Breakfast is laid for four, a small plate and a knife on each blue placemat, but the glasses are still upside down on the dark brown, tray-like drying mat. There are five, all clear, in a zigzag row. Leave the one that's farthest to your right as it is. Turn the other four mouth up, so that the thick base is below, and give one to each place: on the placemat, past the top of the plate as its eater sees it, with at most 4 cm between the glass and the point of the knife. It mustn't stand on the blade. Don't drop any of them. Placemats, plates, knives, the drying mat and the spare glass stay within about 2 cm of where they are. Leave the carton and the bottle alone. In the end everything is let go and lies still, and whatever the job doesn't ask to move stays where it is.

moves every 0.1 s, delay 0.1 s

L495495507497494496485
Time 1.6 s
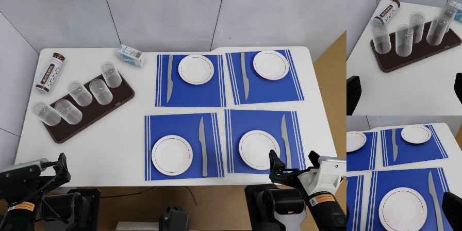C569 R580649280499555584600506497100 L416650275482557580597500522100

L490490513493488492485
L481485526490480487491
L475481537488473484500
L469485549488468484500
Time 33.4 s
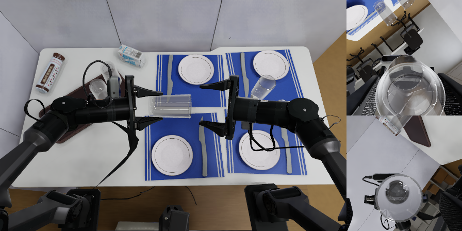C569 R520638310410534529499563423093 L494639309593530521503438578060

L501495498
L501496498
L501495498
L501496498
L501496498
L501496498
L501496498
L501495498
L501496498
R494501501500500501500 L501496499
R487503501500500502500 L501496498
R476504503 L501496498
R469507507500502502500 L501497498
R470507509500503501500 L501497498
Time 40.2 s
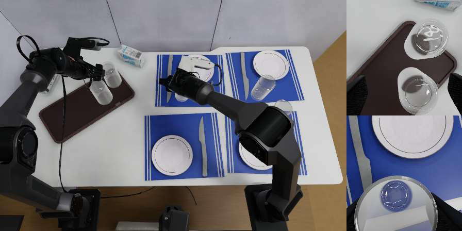C569 R512688351505590543598504480063 L429675357510592539598497482086

R491501508 L494508502501500503500
R492504507502499500490 L494508502501500503500
R493504507 L494508502501500503500
R494502507502499500490 L495507502
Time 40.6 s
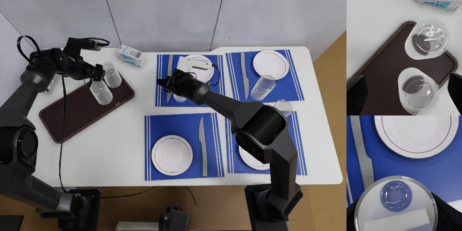C569 R511691351506591542598503481063 L428675357509591540598498482086

R495500507 L497505502
R495499507 L498502501
R496496507503500501531
R496494507503500501531
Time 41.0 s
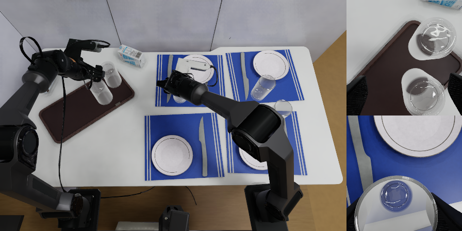C569 R510693351507591541598501481065 L427677357508591540598500481086

R496493507503500501526
R497496504502500501506
R499498503
R499498503
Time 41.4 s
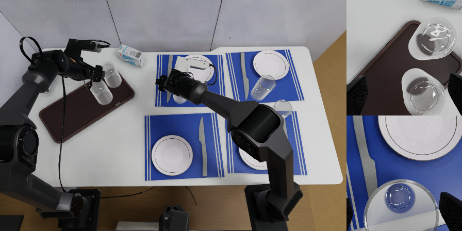C569 R509692353506590543598502481093 L427677357508591540598500481086

R499498502
R498485495499501505500 L505500494
R498471488497503511500 L510500488
R498462482493506521500 L515499484
R500461479489508529500 L517496483
R503467479486510533500 L512495489
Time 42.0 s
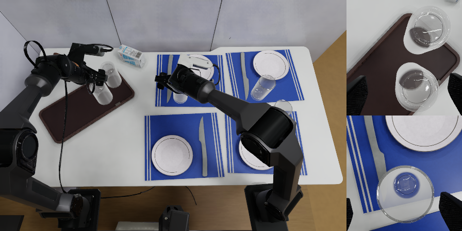C569 R507683348494592538596515477093 L430678353507592538598500482086

R502470480486510535500 L506495495
R501471480487510536500 L502495500
R501469479487511537500 L501495501
R503468479488511537500 L502495500
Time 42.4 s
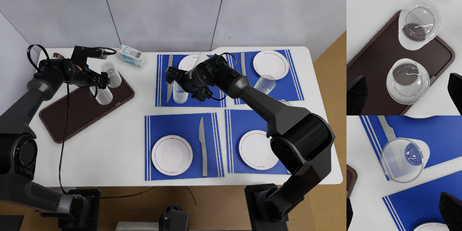C569 R509674340464590524581543461093 L432678351507592539598500482086

R504466478488511537500 L502495500
R506466477488511536500 L502495501
R507465476487512536500 L502496501
R508465473486511536500 L502496500
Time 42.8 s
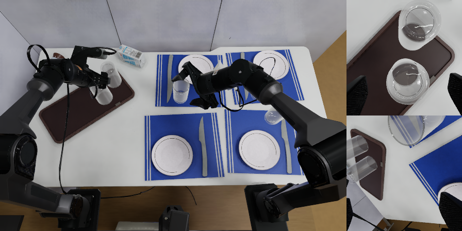C569 R510663333433572519552564444093 L432678351507592539598500482086

R509465469486510536500 L502496500
R513460463486510536500 L502496500
R517455457487510536500 L502495500
R519456456490507527500 L502495501
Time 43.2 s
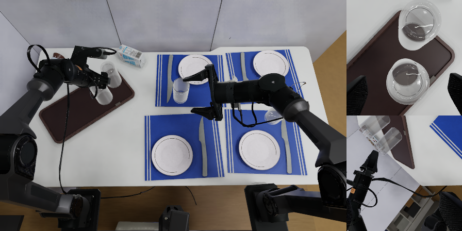C569 R514651323413545520518567428093 L432678351507592539598500482086

R518459457494505519500 L501496501
R512474472496502510500 L501497500
R506487485497501505500 L501497500
R502497495497501502500 L501497501
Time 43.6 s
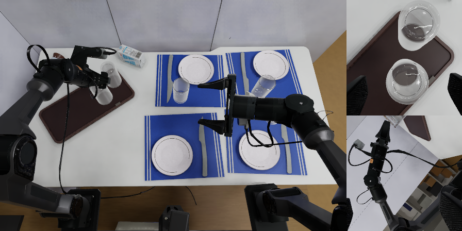C569 R519639311407528523501565424093 L432678351507592539598500482086

R501500498 L501497500
L501497500
L501497501
L501497501
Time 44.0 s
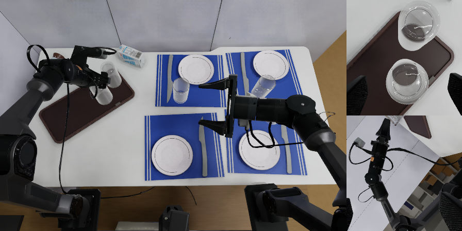C569 R519639310407527523500564424093 L432678351507592539598500482086

R501501499 L501497500
L501497500
L501497500
L501498500
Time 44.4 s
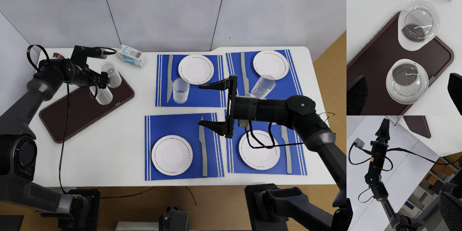C569 R519639310407527523500564423093 L432678351507592539598500482086

L501498500
L501498500
hold
L501498501
L500505500
L500511500
L500522500501501500500
L500531500
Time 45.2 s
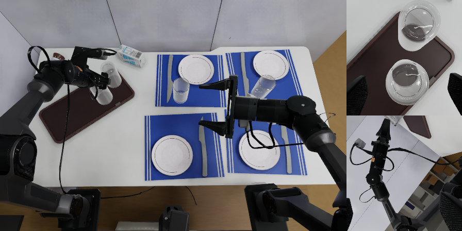C569 R520639310407527523499563423093 L432679351507591540598500482086

L500533501
L501530501
L500522501
L500516501
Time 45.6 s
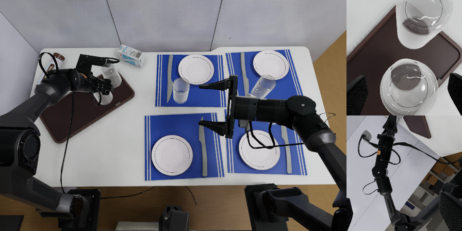C569 R520639310407527523499563423093 L432688351507591541598501481086

L500510501500500499460
L500506501500499499460
L500504500500499499460
L499504500500499499460
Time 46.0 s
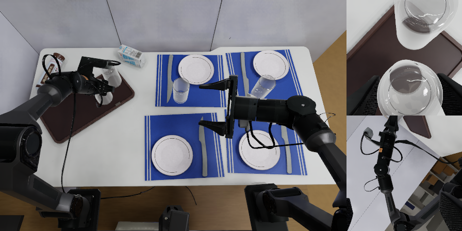C569 R520639310407527523499563423093 L432690351507591541598501481059

L500504500500500500460
L500504500499500500460
L498495490496494494490
L497486481493489489490
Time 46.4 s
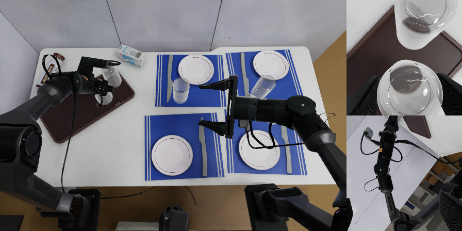C569 R520639310407527523499563423093 L432690351507591541598501481059

L510474471490484480490
L524462467489480473490
L540455469490479467490
L551454470490479465490
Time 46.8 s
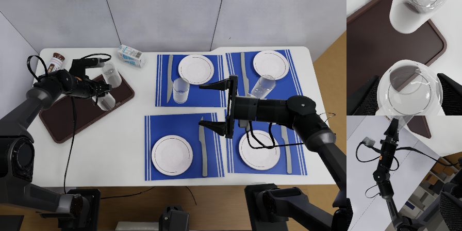C569 R520639310407527523499563423093 L436683342519592534598480499059

L558454470489480464490
L563453469488481464490
L566452468487483463490
L566451467486485463490
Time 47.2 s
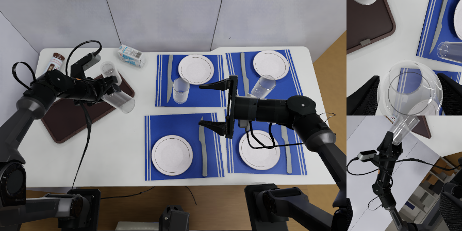C569 R520639310407527523499563423093 L453670333544584531582448525059

L564451465484486463490
L562450464483488463490
L559450463480489463490
L556450462479490463490
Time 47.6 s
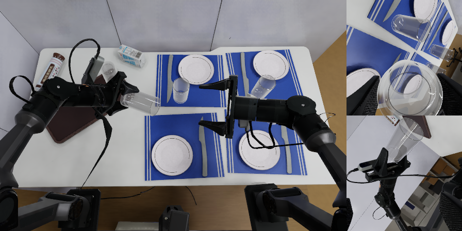C569 R520639310407527523499563423093 L473656323567568529552429547059

L551452463478491464490
L547453464477492464490
L537462474479492469490
L529471483482491474490
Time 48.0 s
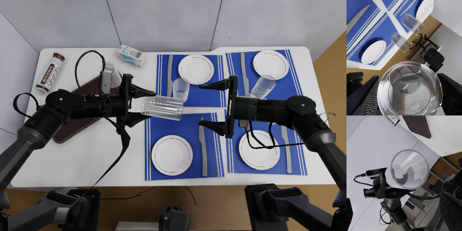C569 R520639310407527523499563423093 L489644311585547524520430569059

L517480493489494483490
L508485499495496490490
L504487500499499494490
L503488499501500496490
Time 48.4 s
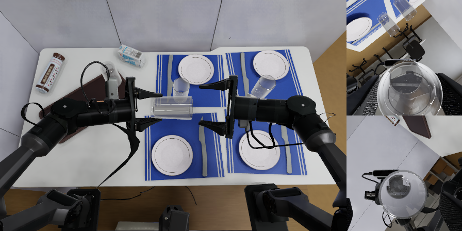C569 R520639310407527523499563423093 L494641309589538525504438578059

L503489499501500496490
L503489499501500496490
L503489498501501496490
L503488498501501496490
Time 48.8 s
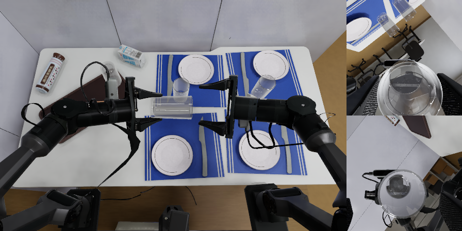C569 R520639310407527523499563423093 L494641309589537526504438578059

L503488498501501496490
L503488498501501496490
L503488498501501496490
L503488498501501496490
L503490498501501497490
L503492498
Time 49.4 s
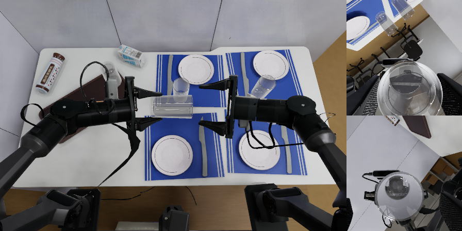C569 R520639310407527523499563423093 L494640309590536526502438578059

L503494498
L502495499
L502495499
L502495499
L502495500
L501495500
L501496499
L501496499
L501496499
L501496499
L501496499
L501496499
L501496500
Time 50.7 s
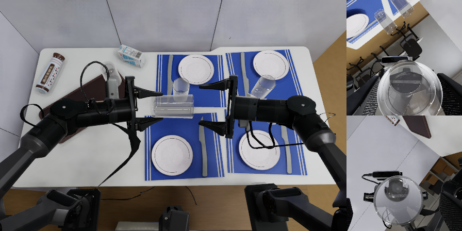C569 R520639310407527523499563423093 L494639309590535526502438578059

L501497500
hold
hold
hold
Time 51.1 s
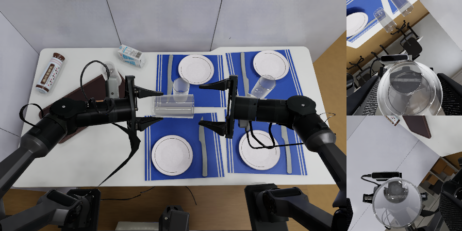C569 R519639310407527523499563423093 L494638309590535525502437578059

R494500500
R488500500501500501500
R478500500501500502500
R471501502501502502500
R472502503
R476504505
